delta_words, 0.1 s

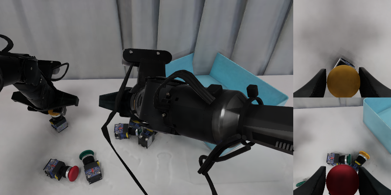R -14 366 396, -16 66 73, 99 15 8, 38. L -253 502 514, 3 92 39, 100 0 -10, 38. Camera 576, 0 67 75, 100 1 0

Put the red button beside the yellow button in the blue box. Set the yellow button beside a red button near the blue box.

R right 5 up 9 away 32 tipaway 1 ccw 1 tipright 1 close 38 L right 1 up 27 near 2 tipaway 2 cw 1 close 38
